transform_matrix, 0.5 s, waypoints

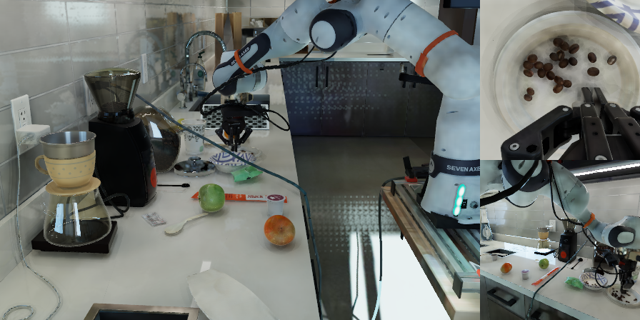R 574 -479 15, 0 0 -100, 95 32 0, 8. Camera 437 1143 490, 7 -95 -30, -100 -7 0
matrix: -0.320 0.947 -0.003 0.574 0.947 0.320 -0.001 -0.479 0.000 -0.003 -1.000 0.015; gripper: 0.008

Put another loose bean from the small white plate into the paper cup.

matrix: -0.370 0.929 0.016 0.593 0.928 0.371 -0.023 -0.482 -0.027 0.006 -1.000 0.154; gripper: 0.000
